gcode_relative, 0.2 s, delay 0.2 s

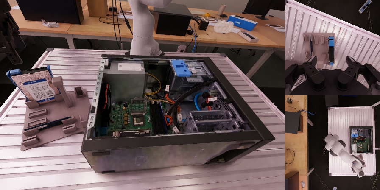R 542 -15 217, 0 0 -100, -40 -92 0, 85. Camera 586 472 445, -56 -40 -72, -65 75 9

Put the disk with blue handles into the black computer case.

G91 G1 X-0.1 Y-0.3 Z-0.2
